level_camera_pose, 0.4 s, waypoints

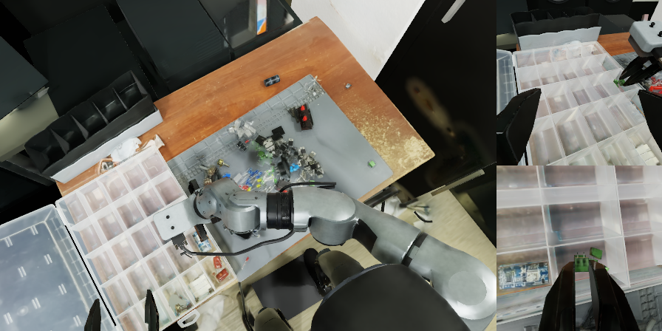R -140 696 104, -52 85 -8, -42 -18 89, 10. L -212 593 -49, -14 25 96, 99 -6 16, 82. Camera 748, -1 96 30, 100 1 0
R465674276448585492458482589010 L447648238486525596599494516082

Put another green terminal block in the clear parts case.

R463676278446584496459478588025
